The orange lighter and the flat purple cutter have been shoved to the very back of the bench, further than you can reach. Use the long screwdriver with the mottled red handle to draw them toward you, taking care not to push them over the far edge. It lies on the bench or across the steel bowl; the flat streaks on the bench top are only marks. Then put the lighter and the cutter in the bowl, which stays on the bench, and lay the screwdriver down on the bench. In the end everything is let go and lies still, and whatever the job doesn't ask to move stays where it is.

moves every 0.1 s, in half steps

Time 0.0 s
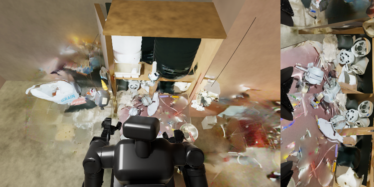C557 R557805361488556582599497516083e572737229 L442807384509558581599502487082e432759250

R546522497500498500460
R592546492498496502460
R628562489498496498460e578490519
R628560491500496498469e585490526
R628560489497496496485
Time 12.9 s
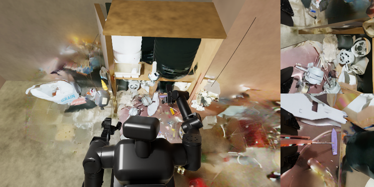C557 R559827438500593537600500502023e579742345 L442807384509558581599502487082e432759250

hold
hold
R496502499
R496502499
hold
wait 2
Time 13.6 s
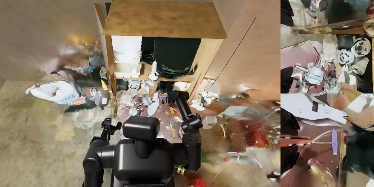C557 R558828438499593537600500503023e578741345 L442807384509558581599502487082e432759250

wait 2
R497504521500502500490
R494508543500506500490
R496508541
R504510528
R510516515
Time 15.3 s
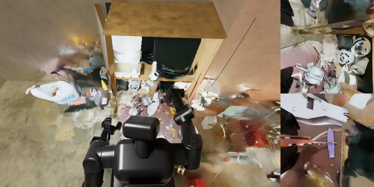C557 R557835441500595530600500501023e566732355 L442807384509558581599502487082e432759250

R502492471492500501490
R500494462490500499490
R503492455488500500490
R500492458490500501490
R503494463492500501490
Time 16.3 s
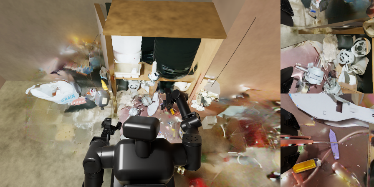C557 R556832421500599517600500501023e578741345 L442807384509558581599502487082e432759250

R501498453494500501490e524520472
R502498457e524516474
R508500460495498497490
R501500455
R499498454496500501490
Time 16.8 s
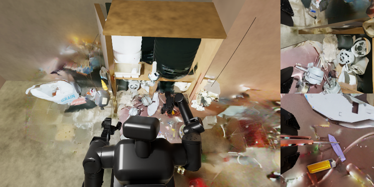C557 R556831410500599513600500501023e582747338 L442807384509558581599502487082e432759250

R503500453
R504500457e533512467
R503500455498500500490e537508466
R507502452
R500502460
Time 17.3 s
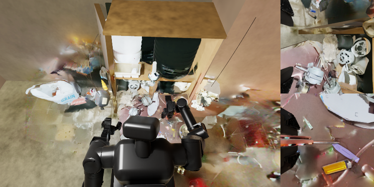C557 R555831399500599511600500501023e588750330 L442807384509558581599502487082e432759250

R502500471
R504482489e522490497
R506466501e526478510
R509456517
R503454522
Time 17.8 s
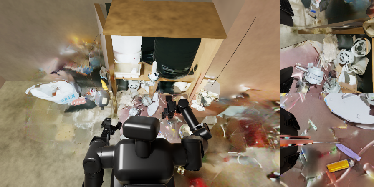C557 R555825397499599510600501501023e592749329 L442807384509558581599502487082e432759250

R503462518
R506472515e519470521
R507486507e521474517
R509492507
hold
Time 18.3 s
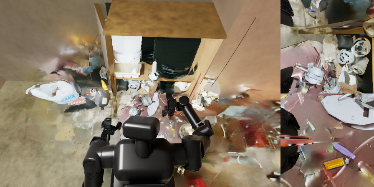C557 R556821399500599510600500501023e595745331 L442807384509558581599502487082e432759250

R502496502
R502496502
R502498502
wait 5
R503518495510494501490
R505538491524488500490
R505554479529484502490
R500554476531484505490
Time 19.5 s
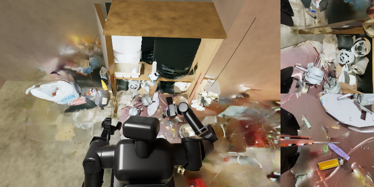C557 R557828400498596528600499509022e600747321 L442807384509558581599502487082e432759250

R501542480527486504490
R499534478519490505490
R497530482517490506490
R503534479519490503490
R501536478519490503490
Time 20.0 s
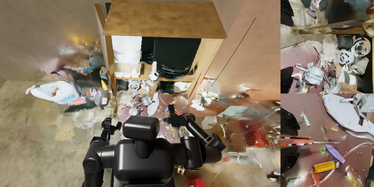C557 R559836398491588547598500519022e608747307 L442807384509558581599502487082e432759250

R498538476519490505490
R501532480517490504490
R501528480513492504490
R500526484513492506490
R506528483515492504490
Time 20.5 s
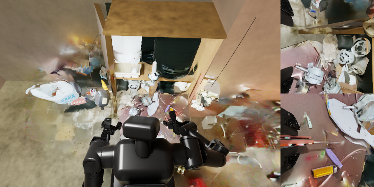C557 R559841396483578560596500527022e611746299 L442807384509558581599502487082e432759250

R508538483508496501490
R504542485
R499534494
R499526496
R498512500
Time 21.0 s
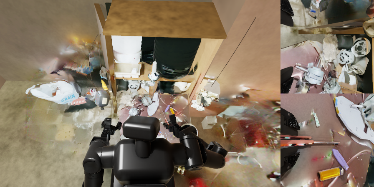C557 R560848394482577561596499528022e609748297 L442807384509558581599502487082e432759250

R498506500
hold
hold
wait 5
R500500500500500500540
R500500500500500500540
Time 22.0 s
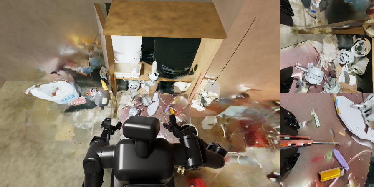C557 R559849394482577561596500528034e609749297 L442807384509558581599502487082e432759250

R500500500500500500540
R500500498500500500529
R500500498500500500516
R500500498500500500509
hold
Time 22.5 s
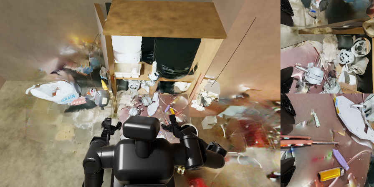C557 R559849394482577561596500528071e609748297 L442807384509558581599502487082e432759250

hold
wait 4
R505484507498500500500
R508468515496500499500
R514450526493500497500
R511442533493500497500
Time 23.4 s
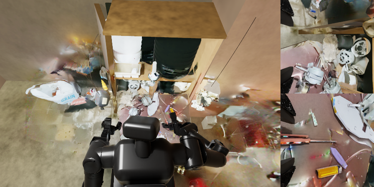C557 R561843395483580557596500528072e610746302 L442807384509558581599502487082e432759250

R530458566483498494500
R545476596471498492500
R561486624470502488500
R556496621470502488500e419486650
R543512585476502491500
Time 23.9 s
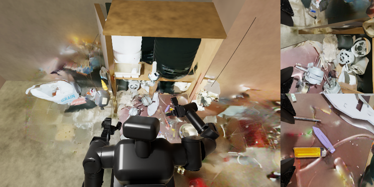C557 R571841417489593536595500530072e600743327 L442807384509558581599502487082e432759250

R529518556483504494500
R524528529485502494500
R518524528487500496500
R513530518491500497500
R507538509
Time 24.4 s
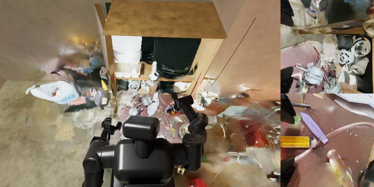C557 R575848425492596526595500530072e587740342 L442807384509558581599502487082e432759250

R504528497
R504510497
hold
R498498502
R498498502
R498498502
R498498502
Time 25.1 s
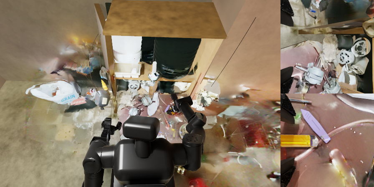C557 R576850424492596526596500529072e584740343 L442807384509558581599502487082e432759250

hold
hold
hold
R498500502500500502460
R501498504500500502460
R503498504502500500460
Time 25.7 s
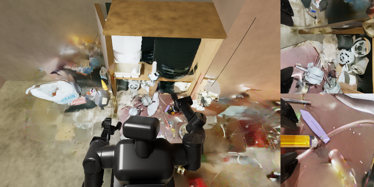C557 R575850425492596526596500529043e584740344 L442807384509558581599502487082e432759250

R500500502502500500460
R500500500500500500464
R504502497500502500474
R504502497500502500475
R502502498500500500475
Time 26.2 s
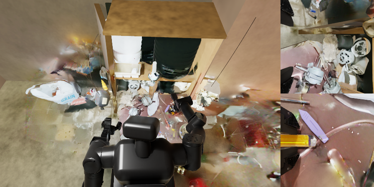C557 R575850425492596527596500529026e585740343 L442807384509558581599502487082e432759250

R502502498498500500475
hold
R503480493
R504458489
R505436491
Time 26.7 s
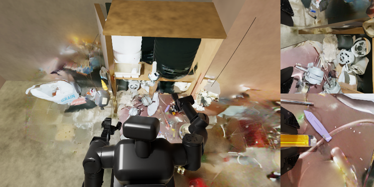C557 R577845423493596525596500528026e590739340 L442807384509558581599502487082e432759250

R501428492
R519436451
R537446412
R553466381
R545472382
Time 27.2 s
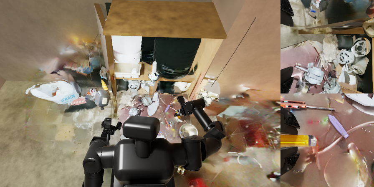C557 R585832404492596526596500528026e610736322 L442807384509558581599502487082e432759250

R547486382
R549496381
R548504378e562444398
R550508375e555426409
R542508389
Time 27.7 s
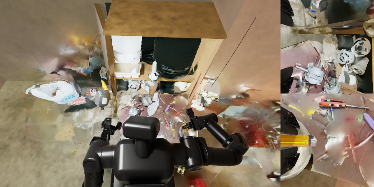C557 R598832374492596527596500528026e626723299 L442807384509558581599502487082e432759250

R540506399
R518504443
R505504477
R494498503
R497498505
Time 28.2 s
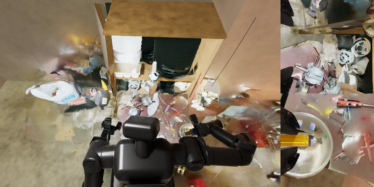C557 R602832364492596526596500529026e631711295 L442807384509558581599502487082e432759250

R499498504
hold
hold
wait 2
R500522502
R501546504
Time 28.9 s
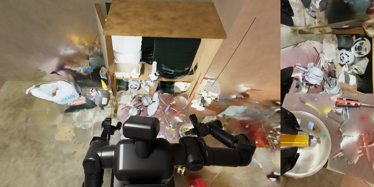C557 R602835365492596527596500530026e630714295 L442807384509558581599502487082e432759250

R495556497
R498552498
R498540500
R498534498
R500518500
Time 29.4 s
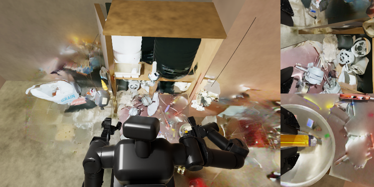C557 R602845365492596526596500529026e626725293 L442807384509558581599502487082e432759250

R500508498
hold
hold
hold
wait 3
R498500500500500500540
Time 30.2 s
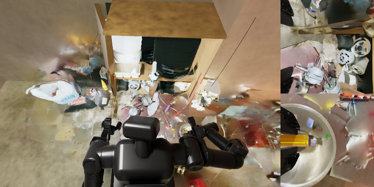C557 R602845365492596526596500529027e626726293 L442807384509558581599502487082e432759250

R500500500500500500540
R500500500500500500540
R500500500500500500526
R500500500500500500513
R500500500500500500506
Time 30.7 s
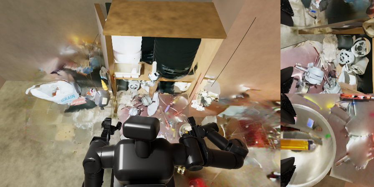C557 R602845365492596526596500529071e626725293 L442807384509558581599502487082e432759250

hold
hold
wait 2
R502492502
R504486501
R501440506502502500500
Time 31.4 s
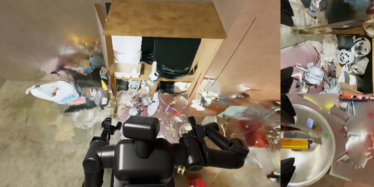C557 R602843365492596526596501528072e626725294 L442807384509558581599502487082e432759250

R493402507
R468418557506518499500
R443458595508536499500
R423484621509544505500
R433490633510544502500
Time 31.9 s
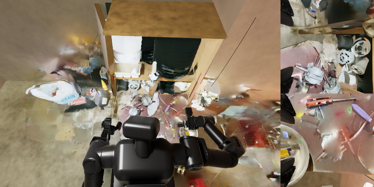C557 R592830383500595531600499502072e620733299 L442807384509558581599502487082e432759250

R432496627508540501500
R431498621506538501500
R433500623506536501500e395570582
R433502623506538501500e390554587
R435524617506542499500
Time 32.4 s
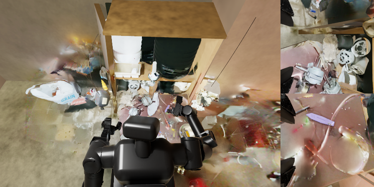C557 R575832414512593535595500468072e595752319 L442807384509558581599502487082e432759250

R442544612508542497500
R447566589504538499500
R455574577504536499500
R478568542502522498500
R492560511498508498500
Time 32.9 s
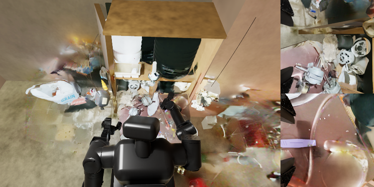C557 R563847433522591535583501444072e570752337 L442807384509558581599502487082e432759250

R512538496
R504512497
hold
hold
hold
hold
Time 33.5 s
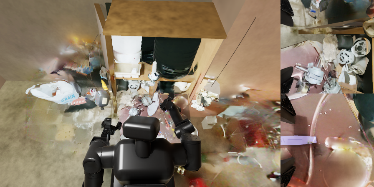C557 R565850432523591533582500443072e568750339 L442807384509558581599502487082e432759250

R498500500500500502460
R498500500500500502460
R500500500500500500460
R500500500500500500460
R500500500500500500464
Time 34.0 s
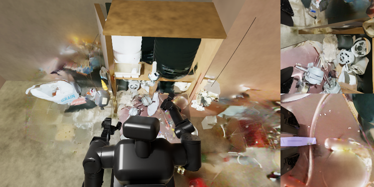C557 R564849433523591534583500444024e568750340 L442807384509558581599502487082e432759250

R500502498500502500474
R502502498500500500481
R500500498500500500481
R500502498500500500481
hold
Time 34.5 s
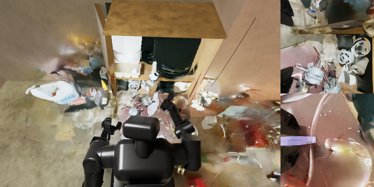C557 R564849433523591534582500443021e569751339 L442807384509558581599502487082e432759250

R505480495500494500490
R507460491500488500490
R511440490500484500490
R504430489500482500490
R532438455502472500490
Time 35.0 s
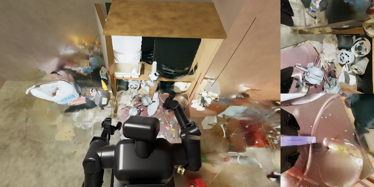C557 R566837429518592536589500454021e580752331 L442807384509558581599502487082e432759250

R557452419502462500490
R579472391500458498490
R567472393502458500490
R569480393502460500490
R570492388500460500490
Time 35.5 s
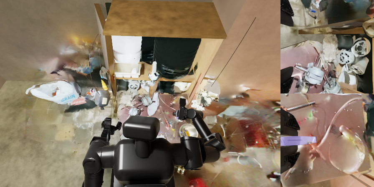C557 R584830404504591541599501488021e609744309 L442807384509558581599502487082e432759250

R574502386498462498490
R574506386498464498490
R570508386500464498490
R572510384500464498490
R563510392498468498490
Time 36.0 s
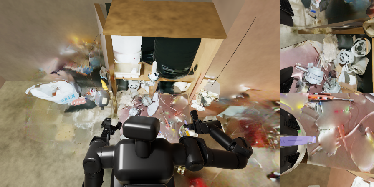C557 R602831378491591541598500520021e628719293 L442807384509558581599502487082e432759250

R556510403496474499490
R530510441496486499490e513432516
R510510472496494499490e502488502
R499502494
hold
